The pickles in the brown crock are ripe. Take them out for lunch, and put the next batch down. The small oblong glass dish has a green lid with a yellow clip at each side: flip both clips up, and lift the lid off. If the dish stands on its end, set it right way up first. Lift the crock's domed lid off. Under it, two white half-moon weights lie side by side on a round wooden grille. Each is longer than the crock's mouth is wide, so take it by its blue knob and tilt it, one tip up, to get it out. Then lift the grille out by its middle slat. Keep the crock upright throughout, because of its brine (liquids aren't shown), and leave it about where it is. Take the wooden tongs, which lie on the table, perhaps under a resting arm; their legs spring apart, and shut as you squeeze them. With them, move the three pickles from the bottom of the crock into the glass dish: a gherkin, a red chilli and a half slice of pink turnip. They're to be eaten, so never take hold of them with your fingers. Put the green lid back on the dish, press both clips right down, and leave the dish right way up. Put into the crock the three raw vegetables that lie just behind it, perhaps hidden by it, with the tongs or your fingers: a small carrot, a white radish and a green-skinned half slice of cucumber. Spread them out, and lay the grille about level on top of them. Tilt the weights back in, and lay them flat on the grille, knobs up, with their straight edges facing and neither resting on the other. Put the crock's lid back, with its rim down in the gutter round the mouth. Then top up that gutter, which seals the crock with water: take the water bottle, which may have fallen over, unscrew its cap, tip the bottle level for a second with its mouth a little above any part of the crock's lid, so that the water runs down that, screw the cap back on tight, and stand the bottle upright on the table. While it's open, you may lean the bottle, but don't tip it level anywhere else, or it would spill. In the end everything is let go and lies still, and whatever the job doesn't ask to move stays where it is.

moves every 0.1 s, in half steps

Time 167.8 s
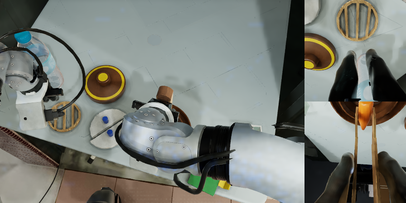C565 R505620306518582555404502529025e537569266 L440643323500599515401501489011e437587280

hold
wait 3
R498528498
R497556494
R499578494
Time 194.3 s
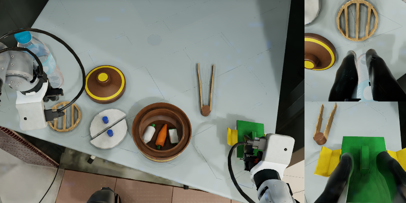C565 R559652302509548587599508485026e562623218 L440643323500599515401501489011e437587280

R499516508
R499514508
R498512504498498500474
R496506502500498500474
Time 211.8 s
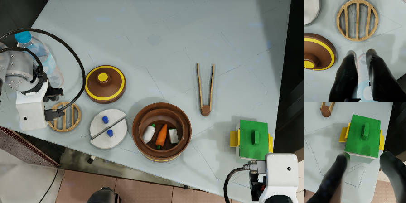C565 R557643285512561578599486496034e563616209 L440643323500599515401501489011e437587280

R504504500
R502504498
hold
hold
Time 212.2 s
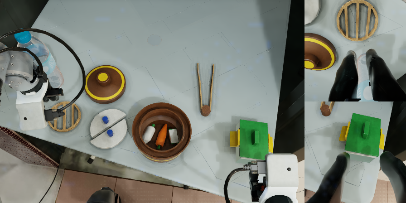C565 R557643285511562578599487496034e563616208 L440643323500599515401501489011e437587280

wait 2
R502498500 L500522500
R500496500 L502542500
R500494500 L502550500
R500494502 L502530502
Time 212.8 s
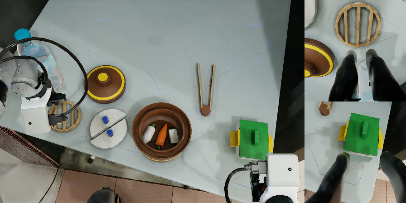C565 R558643285512562578599486495034e563616208 L440649323500599515401502489011e437590280

R498494502 L502524502
R500496502 L502524500
R500496502 L502528498
L502522500
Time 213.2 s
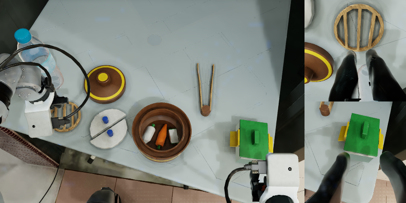C565 R558643285512562578599486496034e563615209 L440653322500599515401502489011e437592280

L502520500
L502518500
L498520500
L498518500
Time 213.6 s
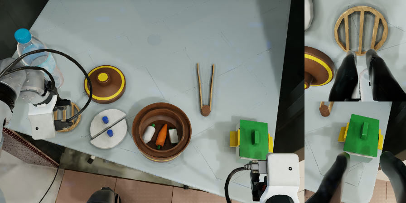C565 R558643285512561578599486496034e563615209 L441656322501599515401502489011e437593280

L496512500
L496506500
L498504498
L498504498
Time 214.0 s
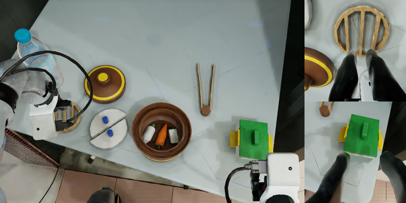C565 R558642285512561578599486496034e563615209 L441657323501599515401502490011e437594280

L498504498
L496502498
L496502498
hold
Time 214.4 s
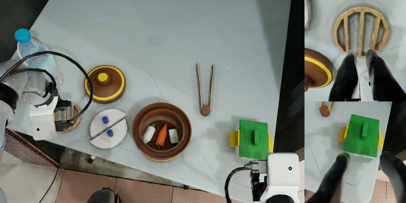C565 R558642285512561578599486496034e563615209 L441657322500599515401502489011e437594280

hold
hold
hold
L498516500
L496530500
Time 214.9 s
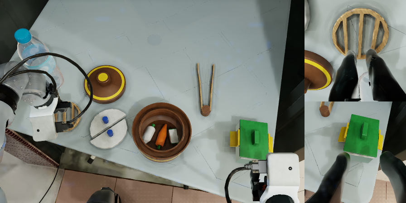C565 R558642285512561578599486496034e563615209 L440659322500599515401502489011e437595280

L494532503
L496526504
L498520504
L498518502
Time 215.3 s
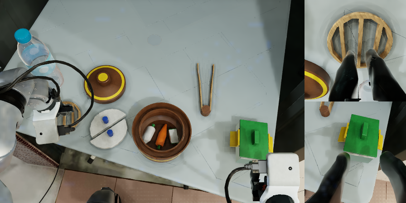C565 R558642285512561578599486496034e563615209 L440664322500599515401502489011e439598281

L498516502
L498516502
L500510502
L498510502
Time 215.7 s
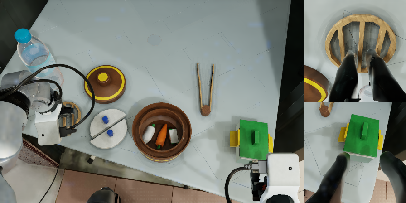C565 R558642285512561578599486496034e563615209 L440666322501599515401502489011e441600281

L498512502
L496510500
L496504500
L500500500500498502490
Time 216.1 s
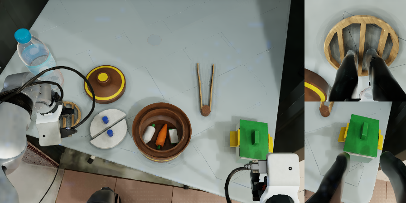C565 R558642285512561578599486496034e563615209 L440668322500599515401502489008e441602281

L498500500500498502490
hold
hold
hold
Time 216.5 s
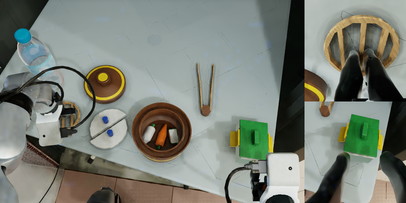C565 R558642285512561578599486496034e563615209 L440668322499599515401501489004e441601281

hold
hold
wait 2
L510458497500504500497
L519418494
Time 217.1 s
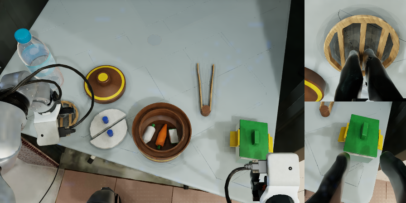C565 R558642285512561578599486496034e563615209 L438664322497599516401499488004e439599280

L551394488500514496497
L581400483497520494497
L586404478498524496497
L588404478498524496497
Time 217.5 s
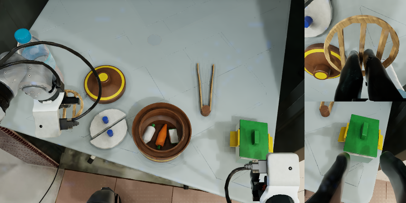C565 R558642285512561578599486496034e563615209 L448646320499599516400499497004e435587278

L586424476498524496497
L586444476500522496497
L580460477500520496497
L584474480500522496497
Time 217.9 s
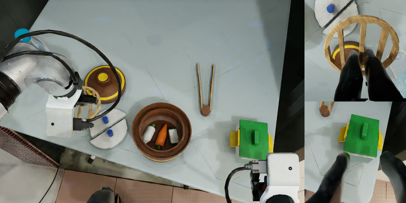C565 R558642285512561578599486496034e563615209 L461636317501599515400500510004e438582279

L588486480500524498497
L588492480500524498497
L588492480502522498497
L590494480502522496497
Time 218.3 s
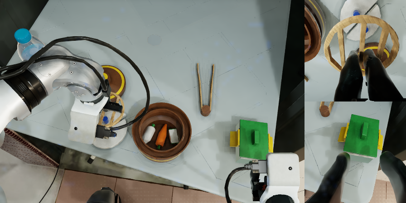C565 R558642285512561578599486496034e563615209 L475636313502599514403499523004e444581281

L590494480502522496497
L588498482502522496497
L587502484502522496497e550518510
L581504485504520496497e549520508
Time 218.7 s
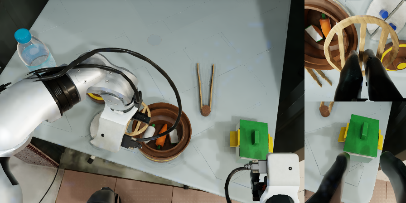C565 R558642285512561578599486496034e563615209 L488637310504599513406499534004e452582282

L555500492504514496497
L544500495504512496497
L544502495502510496497
L545504491502512496497
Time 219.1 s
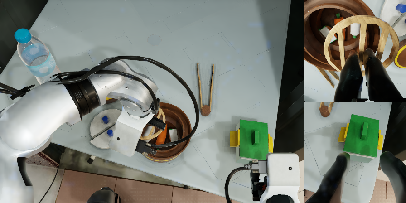C565 R558642285512561578599486496034e563615209 L497639308506599513409500542004e459585283

L538502494502510498497
L530500495502508498497
L528498497502506498497
L526496497502506496497
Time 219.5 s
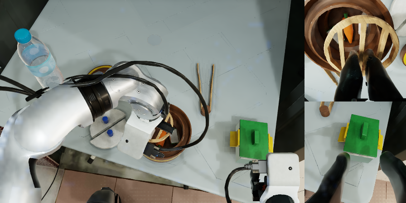C565 R558642285512561578599486496034e563615209 L501641307506599513411500545004e463586283

L526496495502508496497
L524496495502508498497
L524496495502508498497
L518494498
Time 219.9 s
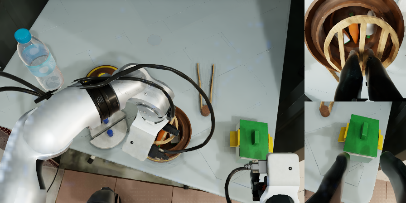C565 R558642285512561578599486496034e563615209 L503642306507599512412500547004e465587283

L514492498
L512492499
L512492499
L510492499
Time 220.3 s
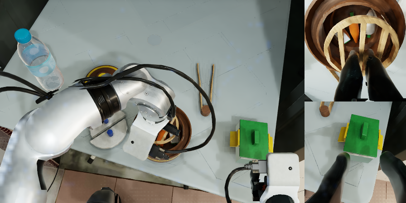C565 R558642285512561578599486496034e563615209 L504642306507599513412500548004e465587283

L512492499
L508494497
L504496500
hold
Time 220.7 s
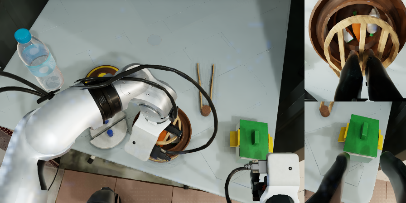C565 R558642285512561578599486496034e563615209 L505641306508599513413501549004e466587282

hold
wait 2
L500520500
L502540500504498500497
L504562500
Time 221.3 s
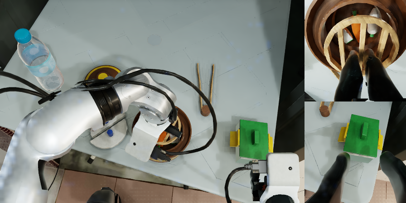C565 R558642285512561578599486496034e563615209 L505644306508599514412501548004e466588283

L504566498
L500554500
L498544502
L498540500
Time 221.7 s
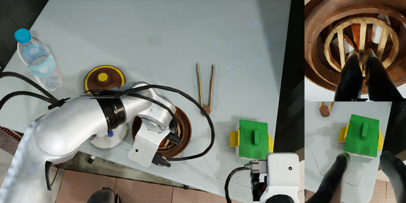C565 R558642285512561578599486496034e563615209 L505653306509599515413500548004e466593283

L498536498
L498530498
L498526498
L498524498
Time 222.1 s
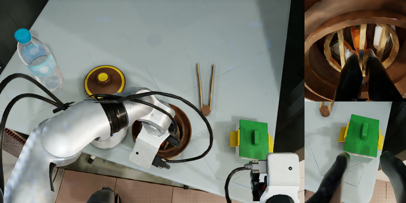C565 R558642285512561578599486496034e563615209 L505657306509598515412500548004e467595283

L498522498
L500522496
L498522496
L498518496
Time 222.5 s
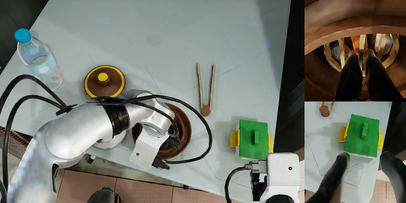C565 R558642285512561578599486496034e563615209 L505660306509598515412500548004e468597282

L498512496498500502514
L500510496498502502507
L497508494
L497508494
